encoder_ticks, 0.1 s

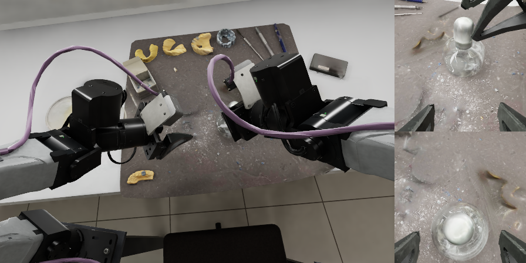R joints 42 95 54 -7 2 2, 323 -21 105, 51 44 -74, 65 -76 0, 69. L joints -24 76 23 16 29 19, 268 101 100, 44 -73 -52, -85 -52 0, 54. Camera 58 4 556, 40 12 -91, 14 -99 -7
2531,3133,2668,1973,2066,2067,69,1770,2912,2310,2233,2376,2270,54

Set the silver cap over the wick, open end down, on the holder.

2533,3045,2692,1871,2068,2067,70,1770,2912,2310,2233,2376,2270,54
